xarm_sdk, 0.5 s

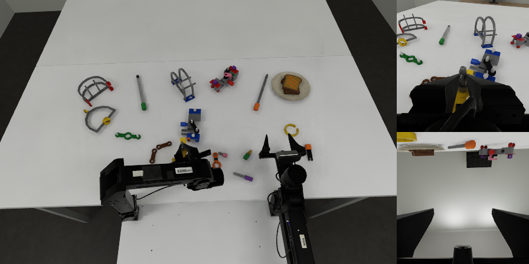R 239 -300 111, 100 2 7, -3 100 3, 88. L 206 74 130, 89 28 -37, 31 -95 2, 12. Camera -170 9 908, 49 0 -87, -3 -100 -2
right.set_servo_cartesian([239.0, -299.6, 111.3, 23.5, 85.6, 24.9])
right.set_gripper_position(850)
left.set_servo_cartesian([205.6, 74.1, 129.6, 177.6, -68.4, 20.3])
left.set_gripper_position(115)

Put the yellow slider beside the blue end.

right.set_servo_cartesian([239.0, -299.6, 111.4, 23.5, 85.5, 24.9])
left.set_servo_cartesian([247.6, 7.0, 139.3, 178.3, -68.0, 15.3])
left.set_gripper_position(0)
